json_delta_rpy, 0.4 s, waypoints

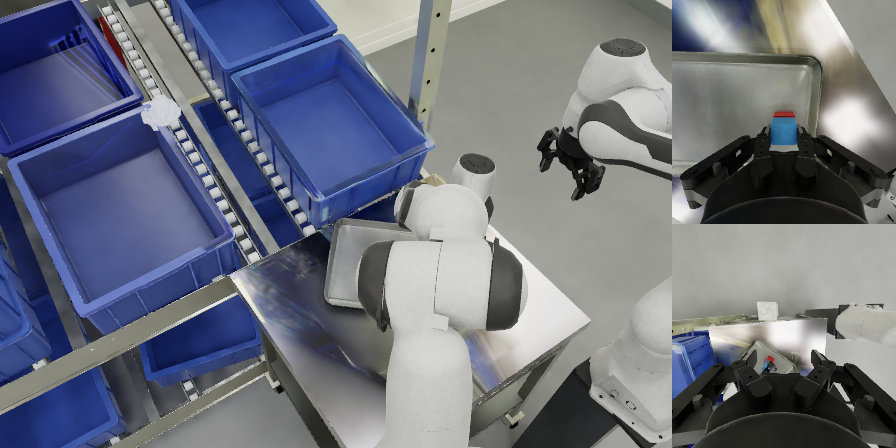R 329 -298 311, -1 2 -100, -100 3 1, 85. L 408 -122 70, 0 0 -100, -62 -78 0, 34. Camera -104 509 1213, 52 -31 -80, -53 -85 -1

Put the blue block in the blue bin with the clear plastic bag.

{"left": {"position": {"x": 1.7, "y": 5.0, "z": 33.9}, "rotation": {"roll": 0.0, "pitch": -0.1, "yaw": 0.9}, "grip": 0.00}}
